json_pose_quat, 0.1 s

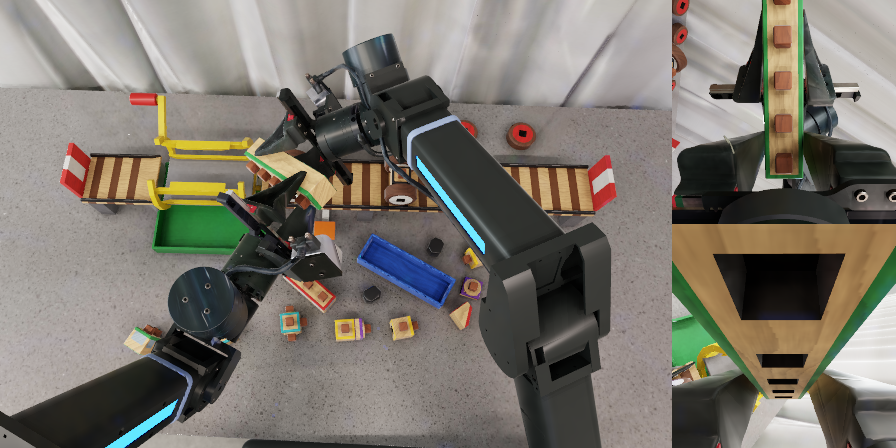R 451 94 250, -8 89 -46, 30 46 84, 32. L 388 43 300, 86 -51 -3, 29 45 84, 31. Camera 150 3 845, 33 1 -94, -1 -100 -1
{"right": {"position": [0.451, 0.094, 0.250], "rotation": [0.113, -0.109, -0.847, -0.509], "gripper": 0.032}, "left": {"position": [0.388, 0.043, 0.300], "rotation": [0.678, 0.499, 0.515, 0.162], "gripper": 0.031}}

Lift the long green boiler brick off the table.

{"right": {"position": [0.450, 0.095, 0.248], "rotation": [0.115, -0.110, -0.847, -0.506], "gripper": 0.000}, "left": {"gripper": 0.000}}
